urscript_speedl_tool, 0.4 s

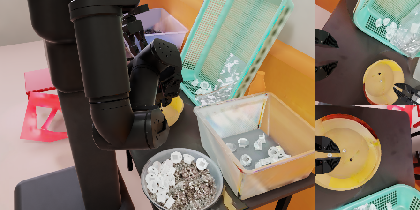R 12 608 861, -11 87 48, 97 0 23, 8. L -68 545 1131, 35 87 -35, -71 0 -70, 27. Camera 686, 0 58 81, 100 0 0

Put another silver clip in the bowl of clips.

speedl(in_tool([-0.096, -0.030, -0.111, -0.09, -0.02, 0.13]), a=5) # right
rq_move(255) # right
speedl(in_tool([0.019, 0.011, 0.016, 0.00, 0.00, 0.00]), a=5) # left
rq_move(180) # left
